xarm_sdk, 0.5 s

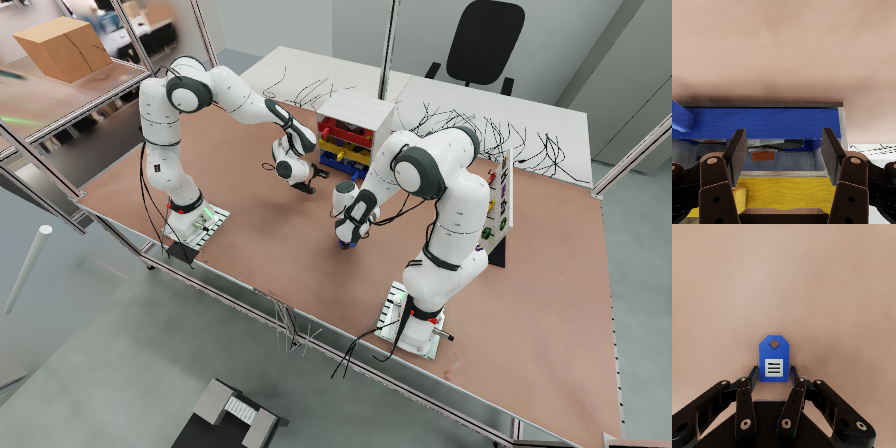R 159 -147 10, 0 -1 -100, -84 -54 1, 57. L 441 102 92, 76 -4 -65, 5 100 0, 60. Camera -466 -403 1069, 53 25 -81, 43 -90 0
right.set_servo_cartesian([159.0, -146.8, 10.1, 179.7, -0.4, -57.5])
right.set_gripper_position(550)
left.set_servo_cartesian([440.9, 102.2, 92.0, -179.8, 49.5, 177.1])
left.set_gripper_position(580)

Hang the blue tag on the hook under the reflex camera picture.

right.set_servo_cartesian([159.6, -147.5, 11.7, 179.6, -0.4, -57.5])
right.set_gripper_position(166)
left.set_servo_cartesian([440.9, 102.2, 92.1, -179.8, 49.5, 177.1])
